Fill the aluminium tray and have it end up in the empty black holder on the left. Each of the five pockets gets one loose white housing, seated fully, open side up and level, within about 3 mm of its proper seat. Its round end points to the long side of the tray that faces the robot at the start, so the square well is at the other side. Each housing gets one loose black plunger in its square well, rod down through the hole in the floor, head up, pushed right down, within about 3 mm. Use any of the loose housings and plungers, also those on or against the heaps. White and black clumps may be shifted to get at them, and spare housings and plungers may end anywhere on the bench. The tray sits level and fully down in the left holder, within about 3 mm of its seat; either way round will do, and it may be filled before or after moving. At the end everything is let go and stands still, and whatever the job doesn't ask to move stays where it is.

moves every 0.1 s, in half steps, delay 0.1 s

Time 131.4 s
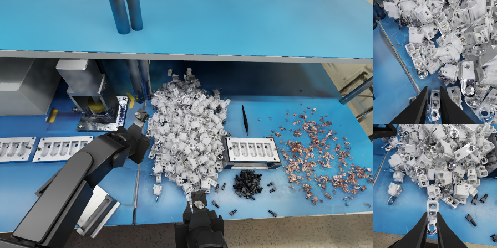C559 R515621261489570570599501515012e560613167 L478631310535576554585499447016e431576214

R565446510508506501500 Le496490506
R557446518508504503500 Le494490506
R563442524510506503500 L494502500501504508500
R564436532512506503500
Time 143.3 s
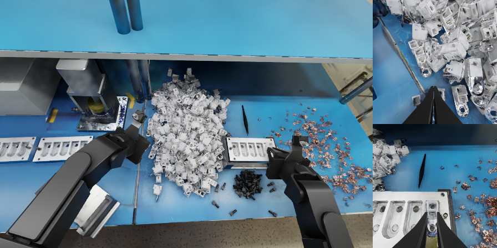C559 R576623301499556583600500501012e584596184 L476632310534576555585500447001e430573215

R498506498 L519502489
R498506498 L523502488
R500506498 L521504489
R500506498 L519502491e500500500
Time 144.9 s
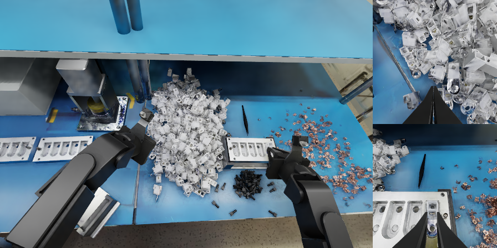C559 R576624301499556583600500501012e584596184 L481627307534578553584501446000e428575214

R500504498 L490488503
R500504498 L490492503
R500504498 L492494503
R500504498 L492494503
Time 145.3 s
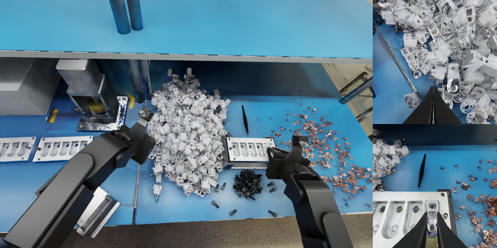C559 R576624301499556583600500501012e584596184 L480626308534578553584500446000e428575214

R500504498 L490494503
R500504498 L492494501
R500504498 L496496502
R500504498
R500504498
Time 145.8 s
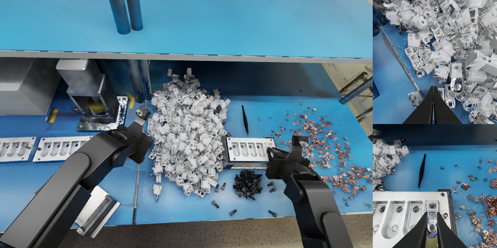C559 R576624301499556583600500501012e584596184 L479625308534577554584500446000e427575214

R500504498
R502502498
R504500496
R504500496
R504500494
R504500494
R505500492
R505500492498500500514
R504500494498500500508
R504496496
R504496496
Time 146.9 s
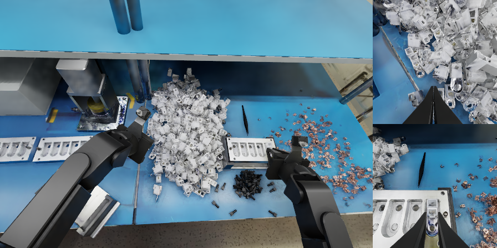C559 R576624301499557582600500501015e584596184 L479625308534577554584500446000e427575214

R504496496
R504496496
R504496496
R504496496
R504496496
R504492498
R504486498
R504480498
R504476500
R506474500
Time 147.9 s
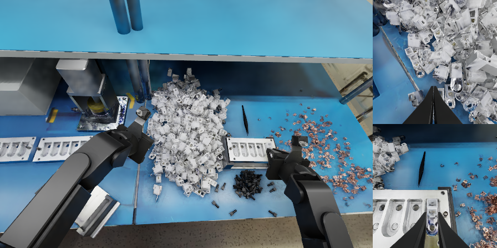C559 R576624300500558581600500500015e584596184 L479625308534577554584500446000e427575214

R506472500
R504468502
R504464502506498500500
R498456498
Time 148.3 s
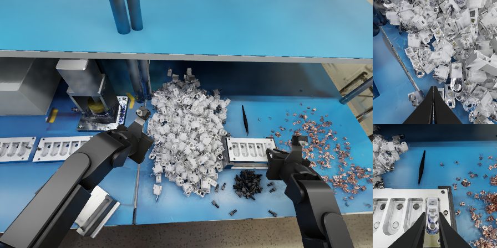C559 R575624300500560580600500501018e584596183 L479625308534577554584500446000e427575214

R490448493
R475444488500498496500
R461440485496496494500
R441440484491492489505
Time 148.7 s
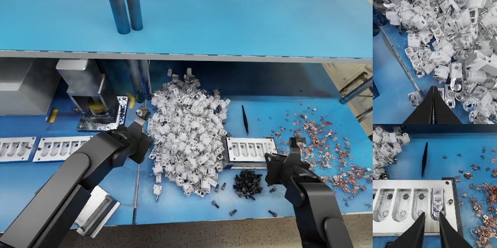C559 R572623295501567574600498501019e584597183 L479625308534577554584500446000e427575214

R431450479483490489505
R427454481483488489500
R431450485485490489500 Le496492504
R433448489485490491500 Le494490504
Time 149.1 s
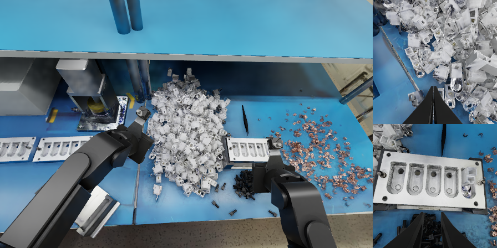C559 R560625286504583556599490508023e581597185 L480625308536576554585497447000e427575214

R431454487483488491500 L494502502502502506500
R433462487481488491500 L492496505
R435468488480488493500 L494494504
R441474490482490493500 L498494504
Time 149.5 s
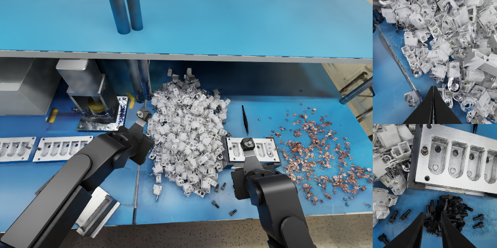C559 R548626279507593537598486516023e577596191 L480626307535577553584499446000e427574214

R447484490482490493500 L500494502
R462488497486494497500e534432556 L502494502
R498484506493494489500e541430551 L502498500
R529478514499474486500 L502494498
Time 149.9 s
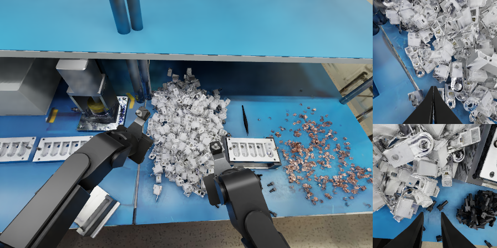C559 R534628274507597521596488526023e576589200 L479626308534577554584500446000e426574214

R525476516501448484500 L502488498
R523474516499426482500 L507474490
R527470520499410478500e554406538 L511464485
R533468522500410476500e545396545 L526454468502498496500
